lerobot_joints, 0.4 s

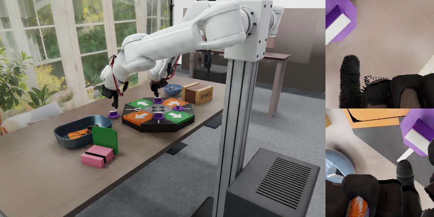R joints 8 -115 -82 -64 120 55 -20, 510 -104 88, -1 3 -100, -57 82 3, 28, tips -9 -136 194, 3 -159 188, 0 -131 118, 8 -123 102, 20 -127 101. L joints 18 -67 15 -46 38 -13 0, 621 134 67, -12 6 -99, 89 -44 -13, 34, tips -34 138 191, -17 173 186, -19 132 96, -3 134 89, 8 132 78. Camera -325 938 550, 56 -73 -38, -79 -61 0
{"right_j1.pos": 8.1, "right_j2.pos": -115.3, "right_j3.pos": -82.2, "right_j4.pos": -63.9, "right_j5.pos": 120.2, "right_j6.pos": 55.0, "right_j7.pos": -19.7, "right_grip.pos": 31, "right_thumb_x.pos": -9.1, "right_thumb_y.pos": -136.0, "right_thumb_z.pos": 194.0, "right_index_x.pos": 2.7, "right_index_y.pos": -158.5, "right_index_z.pos": 188.4, "right_middle_x.pos": 0.3, "right_middle_y.pos": -131.3, "right_middle_z.pos": 118.4, "right_ring_x.pos": 8.3, "right_ring_y.pos": -123.1, "right_ring_z.pos": 102.3, "right_little_x.pos": 20.1, "right_little_y.pos": -126.9, "right_little_z.pos": 100.8, "left_j1.pos": 18.5, "left_j2.pos": -66.9, "left_j3.pos": 14.7, "left_j4.pos": -46.1, "left_j5.pos": 38.3, "left_j6.pos": -12.6, "left_j7.pos": 0.0, "left_grip.pos": 37, "left_thumb_x.pos": -34.3, "left_thumb_y.pos": 138.5, "left_thumb_z.pos": 190.8, "left_index_x.pos": -17.1, "left_index_y.pos": 172.7, "left_index_z.pos": 186.2, "left_middle_x.pos": -18.5, "left_middle_y.pos": 132.3, "left_middle_z.pos": 96.2, "left_ring_x.pos": -3.4, "left_ring_y.pos": 133.8, "left_ring_z.pos": 88.9, "left_little_x.pos": 8.5, "left_little_y.pos": 131.9, "left_little_z.pos": 77.6}

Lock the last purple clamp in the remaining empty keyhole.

{"right_j1.pos": 23.0, "right_j2.pos": -104.6, "right_j3.pos": -79.5, "right_j4.pos": -87.7, "right_j5.pos": 108.2, "right_j6.pos": 42.9, "right_j7.pos": -23.3, "right_grip.pos": 34, "right_thumb_x.pos": -8.6, "right_thumb_y.pos": -136.4, "right_thumb_z.pos": 193.9, "right_index_x.pos": 3.0, "right_index_y.pos": -157.8, "right_index_z.pos": 188.0, "right_middle_x.pos": 0.3, "right_middle_y.pos": -131.3, "right_middle_z.pos": 118.4, "right_ring_x.pos": 8.4, "right_ring_y.pos": -123.1, "right_ring_z.pos": 102.4, "right_little_x.pos": 20.2, "right_little_y.pos": -126.9, "right_little_z.pos": 100.9, "left_j1.pos": 18.5, "left_j2.pos": -66.9, "left_j3.pos": 14.7, "left_j4.pos": -46.1, "left_j5.pos": 38.3, "left_j6.pos": -12.6, "left_j7.pos": 0.0, "left_grip.pos": 40, "left_thumb_x.pos": -33.5, "left_thumb_y.pos": 138.9, "left_thumb_z.pos": 190.7, "left_index_x.pos": -16.8, "left_index_y.pos": 172.2, "left_index_z.pos": 186.0, "left_middle_x.pos": -18.6, "left_middle_y.pos": 132.3, "left_middle_z.pos": 96.1, "left_ring_x.pos": -3.4, "left_ring_y.pos": 133.8, "left_ring_z.pos": 88.8, "left_little_x.pos": 8.5, "left_little_y.pos": 132.0, "left_little_z.pos": 77.6}
